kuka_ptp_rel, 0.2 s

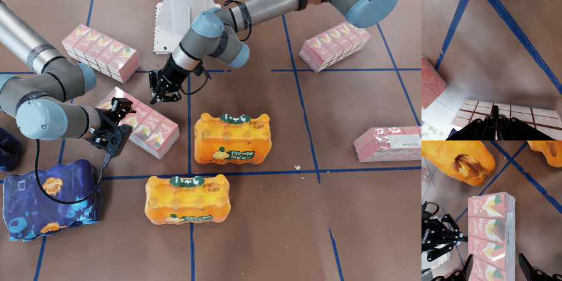R joints 45 -57 79 -73 151 4, 458 -192 77, -42 32 -85, 68 -51 -53, 87. L joints -16 -135 -75 -142 -91 139, 357 -121 44, 23 -56 -79, 71 66 -26, 1. Camera 852 -4 791, -42 7 -90, 6 100 5

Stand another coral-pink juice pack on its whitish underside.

R: PTP_REL {A1 -0.93, A2 -0.29, A3 1.00, A4 0.56, A5 -0.59, A6 1.45}
R: GRIP(87.6)
L: PTP_REL {A1 -0.72, A2 -1.56, A3 2.11, A4 -0.54, A5 -0.70, A6 0.10}
L: GRIP(0.2)
